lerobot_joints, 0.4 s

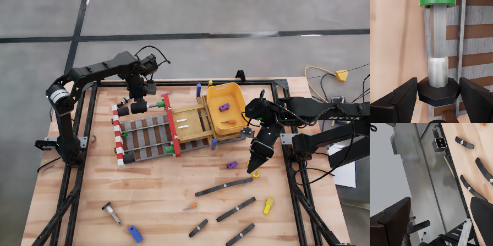R joints -5 61 55 -48 -51 46, -115 -208 255, -74 44 -50, 42 -27 -87, 57. L joints 41 113 88 -73 12 32, 196 182 97, -24 -6 -97, -95 -17 24, 40. Camera -315 -10 1017, 43 1 -90, -1 -100 -1
{"right_j1.pos": -5.1, "right_j2.pos": 60.6, "right_j3.pos": 55.5, "right_j4.pos": -48.3, "right_j5.pos": -51.2, "right_j6.pos": 45.6, "right_grip.pos": 72, "left_j1.pos": 40.7, "left_j2.pos": 112.7, "left_j3.pos": 88.0, "left_j4.pos": -72.8, "left_j5.pos": 11.7, "left_j6.pos": 31.8, "left_grip.pos": 50}

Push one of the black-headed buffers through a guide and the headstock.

{"right_j1.pos": -5.1, "right_j2.pos": 60.6, "right_j3.pos": 55.5, "right_j4.pos": -48.3, "right_j5.pos": -51.2, "right_j6.pos": 45.6, "right_grip.pos": 73, "left_j1.pos": 39.5, "left_j2.pos": 115.9, "left_j3.pos": 92.7, "left_j4.pos": -74.1, "left_j5.pos": 12.0, "left_j6.pos": 30.5, "left_grip.pos": 0}
